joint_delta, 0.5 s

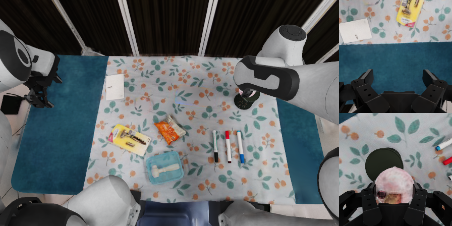R joints -2 7 3 -135 -1 142 71, 510 -238 151, 1 0 -100, -91 42 0, 54. L joints 43 -23 -12 -142 -4 117 79, 348 463 300, -4 0 -100, -100 -2 4, 85. Camera 98 36 890, 35 5 -94, 11 -99 -2

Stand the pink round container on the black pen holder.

R480536486526502508461460 L500500500500500500500501
